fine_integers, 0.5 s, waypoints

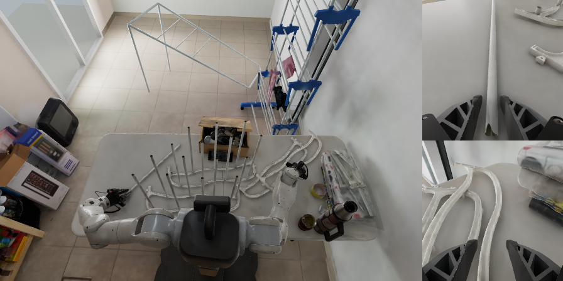R 518 -553 75, 62 -56 -55, -67 -74 0, 36. L 308 529 14, 65 -48 -59, -60 -80 0, 21. Camera -193 -2 1379, 56 2 -83, 6 -100 1
51756,-55294,7540,23333,-8944,12578,3596,30815,52935,1442,24398,-8030,12408,2145

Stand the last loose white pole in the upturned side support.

51763,-55287,7522,23321,-8961,12573,3590,30782,52969,896,24354,-8103,12387,0
